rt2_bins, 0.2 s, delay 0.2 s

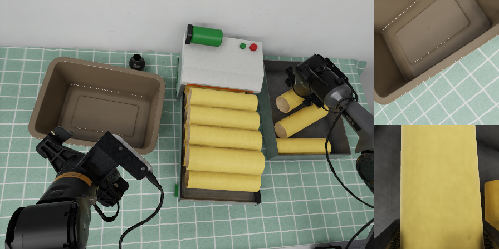R 482 -301 55, 15 -47 -87, -87 -48 11, 53. L 266 289 234, 53 -1 -85, -61 -70 -37, 99. Camera 156 206 733, 31 -19 -93, -7 -98 17

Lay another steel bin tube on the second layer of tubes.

0 126 133 146 133 132 156 147 128 128 128 128 128 128 0
